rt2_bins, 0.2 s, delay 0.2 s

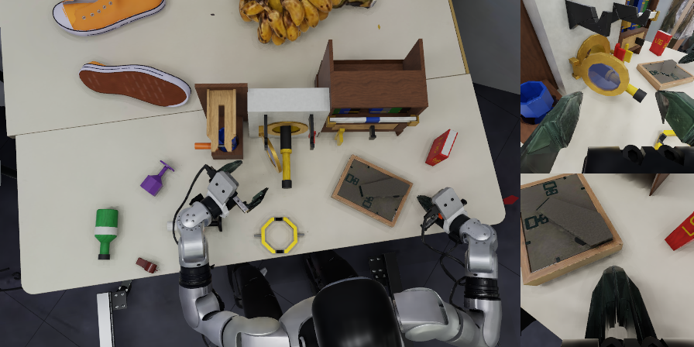R 208 -294 30, 68 35 -65, 45 -89 0, 0. L 330 94 119, 45 -85 -28, -86 -50 12, 82. Camera 140 118 1106, 19 -4 -98, -21 -98 0

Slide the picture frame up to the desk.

0 139 136 122 128 128 128 255 128 128 128 128 128 128 0
